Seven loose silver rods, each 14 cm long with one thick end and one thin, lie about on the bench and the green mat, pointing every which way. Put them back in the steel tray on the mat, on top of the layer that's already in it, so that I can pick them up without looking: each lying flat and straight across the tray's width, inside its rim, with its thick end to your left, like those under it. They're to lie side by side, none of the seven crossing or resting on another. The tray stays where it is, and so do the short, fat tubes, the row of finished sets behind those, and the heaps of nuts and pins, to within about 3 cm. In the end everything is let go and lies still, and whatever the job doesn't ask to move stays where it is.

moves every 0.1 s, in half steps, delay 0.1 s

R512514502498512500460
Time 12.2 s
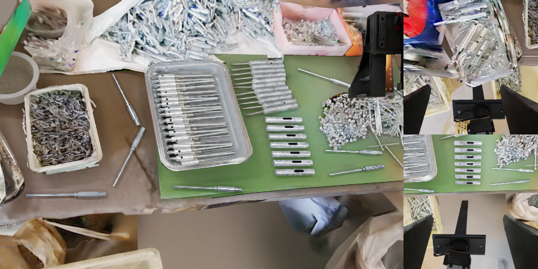C560 R582601328494587550600501510087 L407605314497589546600500507087

R524528503498522502460
R556558505496550503470
R580576503495574505491
R599592499495592507495
R603598498495602507500
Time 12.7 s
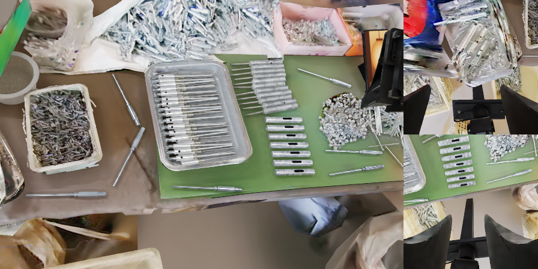C560 R593616330505589544598504480040 L407605314497589546600500507087

R607600498495606509494
R607600498497608510494
R609606502498610512491
R607616502496610514494
R600614503498604514492
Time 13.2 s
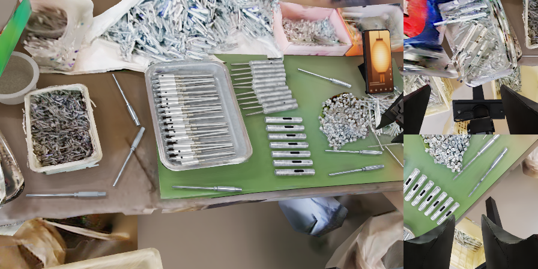C560 R615639331524592530564508423029 L407605314497589546600500507087

R594610505500598512495
R568600501503574506500
R546592500502554502500
R523568497500532500500
R514548498500520500500
